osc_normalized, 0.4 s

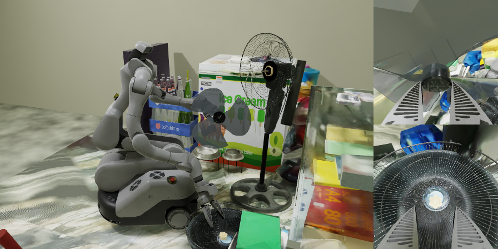R 393 -392 180, 39 -42 -82, -73 -68 -1, 88. L 439 16 646, 25 -97 -4, -85 -20 -48, 68. Base. Head -18 31. Camera 151 -1920 1312, 4 94 -34, 100 -5 0

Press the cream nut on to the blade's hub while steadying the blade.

[0.012, -0.011, -0.067, 0.007, 0.009, 0.003, -0.49, 0.000, 0.000, 0.000, 0.000, 0.000, 0.000, 0.03, 0.000, 0.000, 0.000, 0.000, 0.000]
